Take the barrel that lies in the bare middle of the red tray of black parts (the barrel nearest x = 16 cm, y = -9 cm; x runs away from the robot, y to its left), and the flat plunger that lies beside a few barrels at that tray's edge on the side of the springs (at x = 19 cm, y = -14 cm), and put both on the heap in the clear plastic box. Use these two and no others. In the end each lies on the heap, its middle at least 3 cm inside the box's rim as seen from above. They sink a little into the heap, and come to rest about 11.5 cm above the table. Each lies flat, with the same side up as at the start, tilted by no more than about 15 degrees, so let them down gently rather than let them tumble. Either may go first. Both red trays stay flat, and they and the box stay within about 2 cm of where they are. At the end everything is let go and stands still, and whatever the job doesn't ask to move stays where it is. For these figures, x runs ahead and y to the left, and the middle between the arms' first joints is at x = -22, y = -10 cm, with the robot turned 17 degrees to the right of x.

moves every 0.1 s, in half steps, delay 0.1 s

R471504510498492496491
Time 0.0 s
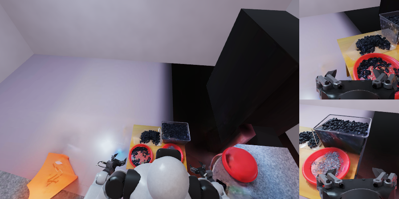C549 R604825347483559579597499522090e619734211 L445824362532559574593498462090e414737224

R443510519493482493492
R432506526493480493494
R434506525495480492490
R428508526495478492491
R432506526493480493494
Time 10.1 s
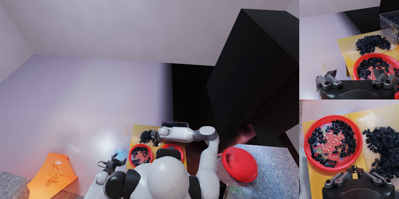C549 R515834387474596506526501597012e605714352 L445824362532559574593498462090e414737224

R562476545502514498490
R553486536500514500490
R558490541500516500490
R558494543500514500490e506464500
R556496542500514500490e498458504
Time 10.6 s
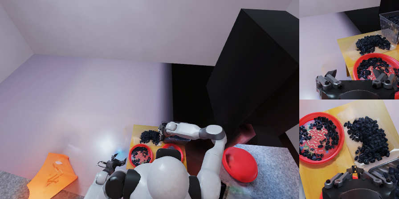C549 R532828398475596510540501592012e612705349 L445824362532559574593498462090e414737224

R562498545502514498490
R560502541500514500490
R560502541500514500490
R558502543500514500490e494476502
R560502543500516500490e491474507
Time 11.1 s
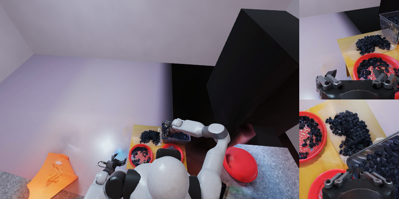C549 R546827409477596513551501586012e614700349 L445824362532559574593498462090e414737224

R562500545502514498490
R558510541500514500490
R557522539500516500490
R551528532500514498490e485508509
R534536519500514500490e479510512
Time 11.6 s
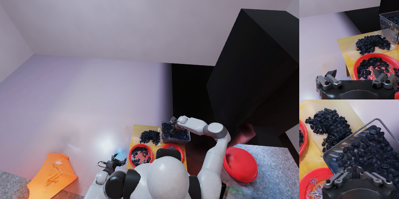C549 R560829419479596516563501578012e613699349 L445824362532559574593498462090e414737224

R521538516500514500490
R519540511500512498490
R508526503500506498490
R500520502500508500490
R498520502500510500490e483504509
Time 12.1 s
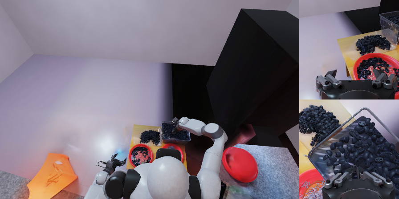C549 R565837422481596518570500571012e610702351 L445824362532559574593498462090e414737224

R498524498498510500490e479502512
R502518500500506500490
R504510504
R502514498
R502514500e483500507
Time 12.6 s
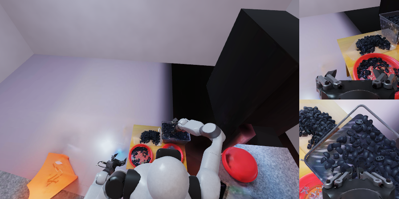C549 R565840423482596519575501567012e608704352 L445824362532559574593498462090e414737224

R500518498e479500510
R500514500
R500506502
R498504498
R496504496
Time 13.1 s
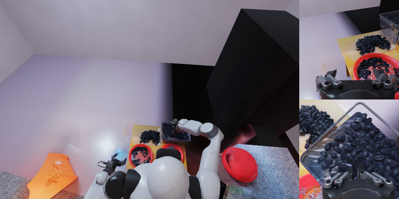C549 R566843423482596520575500566012e605704353 L445824362532559574593498462090e414737224

R496504496
R496504496
R498502498
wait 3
R500500500500502500516
R500500500500502500516
R500500500500500498514
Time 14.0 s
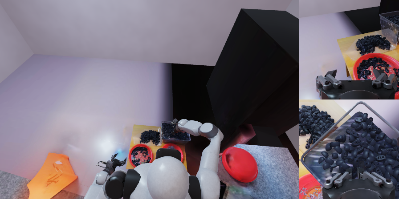C549 R566843423482596520575501566018e605704353 L445824362532559574593498462090e414737224

R500500498500500498505
hold
hold
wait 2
R500476500
R500452500
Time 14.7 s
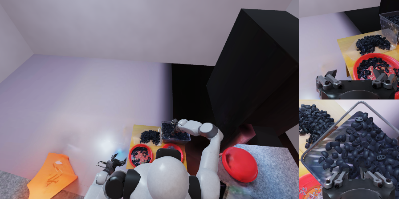C549 R565843422483597519575500566027e606703353 L445824362532559574593498462090e414737224

R484428495502508502500
R464418481500516502500
R443446463500514502500
R434474459500512500500e490468503
R440492455498510500500e479476510
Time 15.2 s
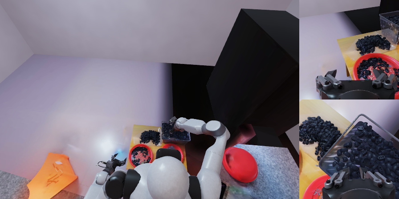C549 R559829418485596521582500558027e610693351 L445824362532559574593498462090e414737224

R445492464500510500500
R447498460500512500500
R441500461500510502500
R438500457500510502500
R440500457500512500500
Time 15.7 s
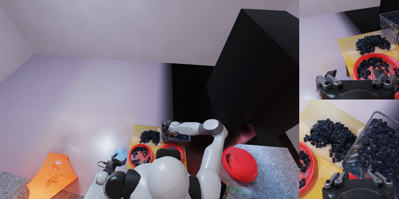C549 R545827408487596523588500548027e606691353 L445824362532559574593498462090e414737224

R438500457500510500500
R438502459500510500500
R438502457498512500500
R442502459498512502500
R443502461500512502500e494542504
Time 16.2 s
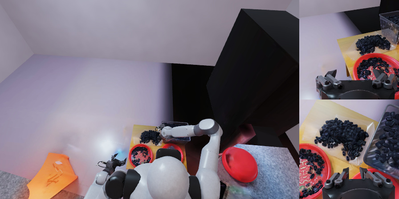C549 R531827398490597524593500537027e600694355 L445824362532559574593498462090e414737224

R440504457500512500500e492554503
R438504455498512502500
R438508459500512502500
R441516461500512502500
R444518458498510500500e482570497
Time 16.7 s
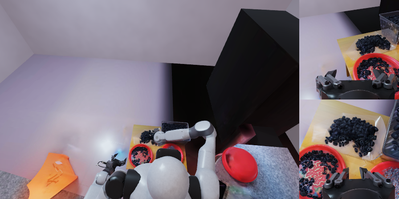C549 R517829389493596526597500526027e595704357 L445824362532559574593498462090e414737224

R449524462500512500500e485586493
R445536460498514502500
R449536466498512502500
R458542473500514502500e471574486
R466554475500516500500e474590478
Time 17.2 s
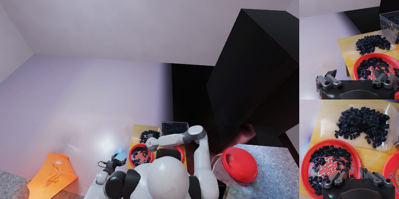C549 R504836380495596526599501516027e588720356 L445824362532559574593498462090e414737224

R466556471498514500500
R472558482500514500500
R481564489500514500500e475576468
R489560489498512500500e485576463
R491552489498514500500
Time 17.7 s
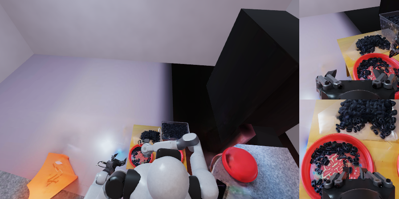C549 R498850375498596526600501504027e581738351 L445824362532559574593498462090e414737224

R494542498500514500500
R496538496500514500500e488548471
R498522500500508500500e498542472
R498520494498510500500
R502520502500512498500
